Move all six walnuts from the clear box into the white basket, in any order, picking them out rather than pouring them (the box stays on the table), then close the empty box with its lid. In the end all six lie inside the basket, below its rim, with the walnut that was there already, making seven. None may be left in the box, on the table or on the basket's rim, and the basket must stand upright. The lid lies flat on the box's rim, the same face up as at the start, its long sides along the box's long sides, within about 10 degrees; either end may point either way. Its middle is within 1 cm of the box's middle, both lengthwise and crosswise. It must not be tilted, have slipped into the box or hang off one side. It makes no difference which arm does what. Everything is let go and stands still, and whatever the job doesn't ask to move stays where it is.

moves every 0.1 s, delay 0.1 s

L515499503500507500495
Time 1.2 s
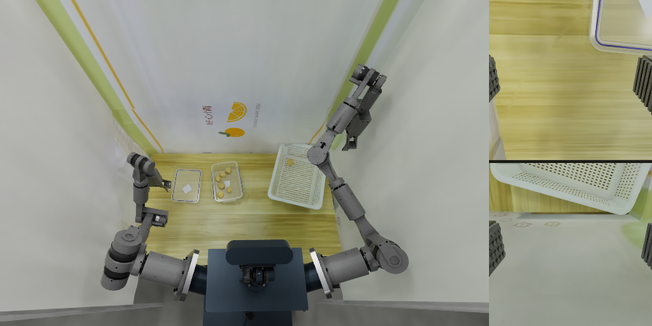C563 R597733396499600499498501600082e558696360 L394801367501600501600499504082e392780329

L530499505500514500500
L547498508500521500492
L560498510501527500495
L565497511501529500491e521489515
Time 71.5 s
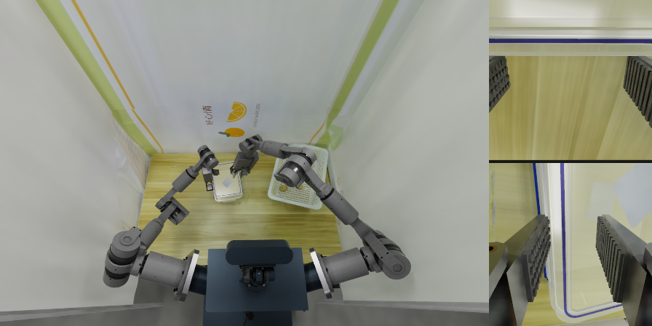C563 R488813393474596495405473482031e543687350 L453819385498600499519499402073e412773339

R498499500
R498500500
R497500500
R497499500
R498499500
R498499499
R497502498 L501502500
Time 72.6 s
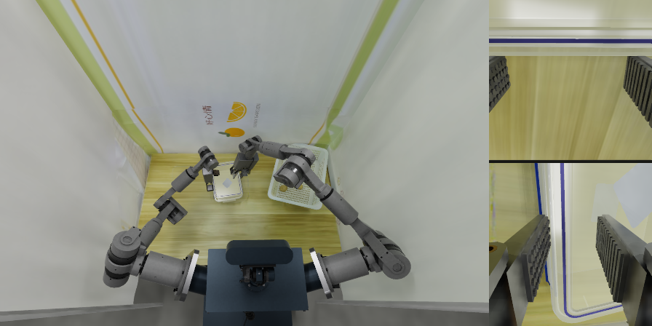C563 R488815393474597495405474482031e543689350 L453821385498600499519499402073e410772340

R497502499
R498501499
R497500499
R497499499
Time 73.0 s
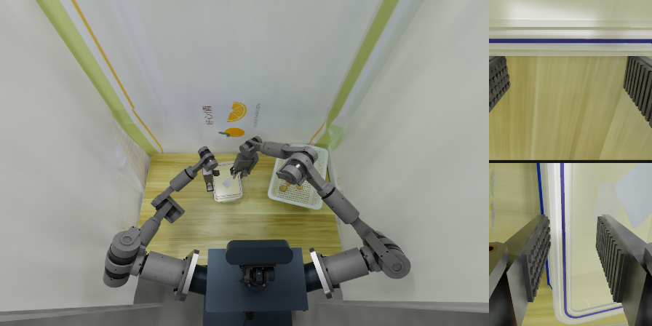C563 R488816393474596495405474482031e545689352 L453821385498600499519499402073e408771341

R498499499
R497499499
R497499500
R498500499
R497500499
R497499500
R498499499
R500500499 L500500500
R501501500 L498501500
R502501500 L497500500
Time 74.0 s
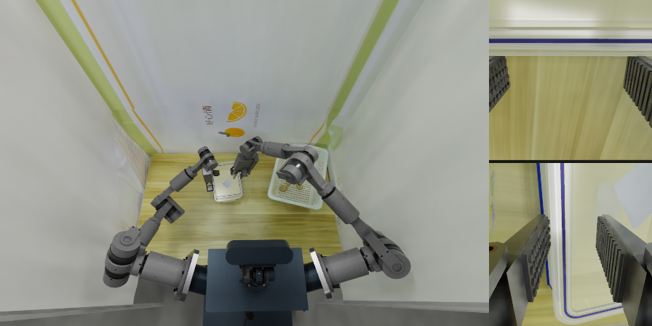C563 R488816393474596495405473482031e546689353 L453821385499600499518500402073e408771341

R503500500e510499507 L497500500
R503498500e512497508 L495498499e489497503
R503496500 L493496499e486496504
R505486501 L490489500
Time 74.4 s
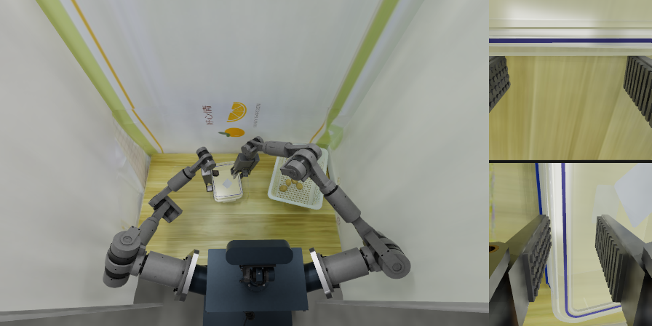C563 R488815392472596494406472483030e549686354 L452820385500600499518500402073e405771341

R507477501 L490481499
R509464503 L487471499
R511454503 L485464499
R509460503e518471499 L488469500
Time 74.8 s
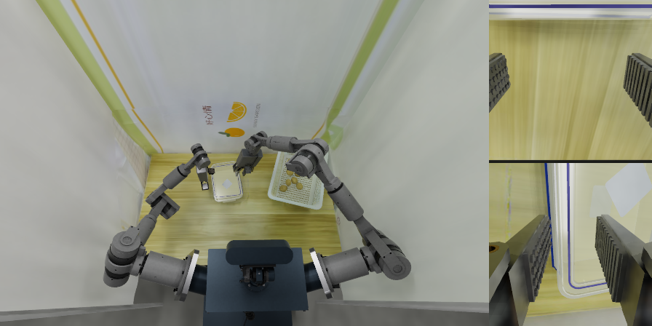C563 R492801393473596494405472483030e553677354 L447809383500600499518499402073e402768344

R506470503e516479501 L491477500
R503485501 L495488501
R500496501 L499497501
hold
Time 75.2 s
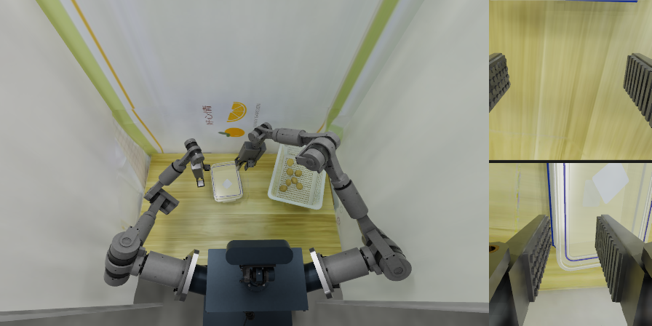C563 R493793394472596495406472483030e557670354 L445803383500600500518500402073e402765346

hold
hold
hold
hold
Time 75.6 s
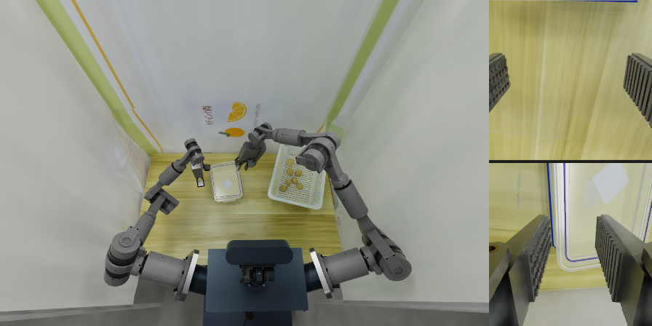C563 R493793393472596495406472483030e557670354 L445803383500600500518500402073e402765346

hold
hold
hold
hold
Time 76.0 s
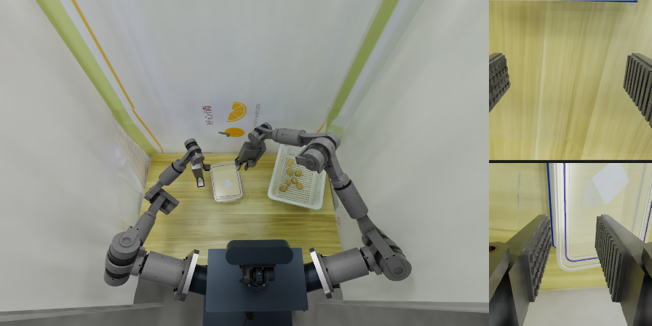C563 R493793393472596495406472483030e557670354 L445803383500600500518500402073e402765346

hold
hold
hold
hold
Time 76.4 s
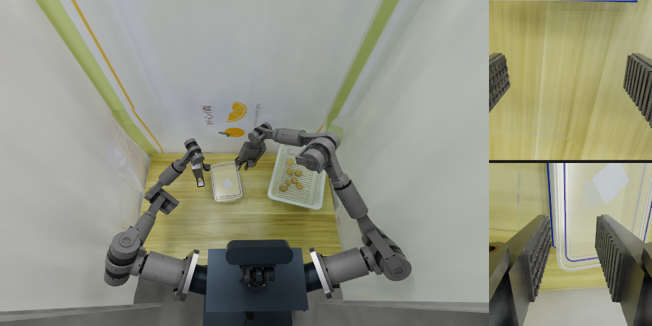C563 R493793393472596495406472483030e557670354 L445803383500600500518500402073e402765346

done
